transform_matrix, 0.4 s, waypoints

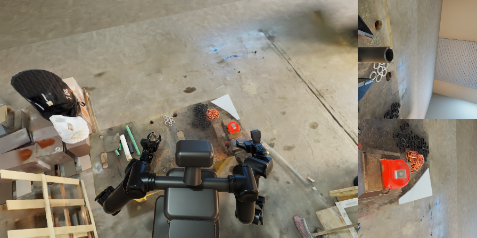R 352 -343 226, 78 18 -60, 24 -97 2, 107. L 417 241 101, 96 -19 -21, -16 -97 16, 57. Camera -199 31 1430, 49 3 -87, 4 -100 -2
right matrix: 0.582 0.241 0.777 0.352 0.161 -0.970 0.181 -0.343 0.797 0.019 -0.604 0.226; gripper: 0.107
left matrix: 0.233 -0.162 0.959 0.417 0.122 -0.973 -0.194 0.241 0.965 0.162 -0.207 0.101; gripper: 0.057

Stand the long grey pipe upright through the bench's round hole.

left matrix: 0.226 -0.155 0.962 0.419 0.120 -0.975 -0.185 0.245 0.967 0.157 -0.202 0.104; gripper: 0.106
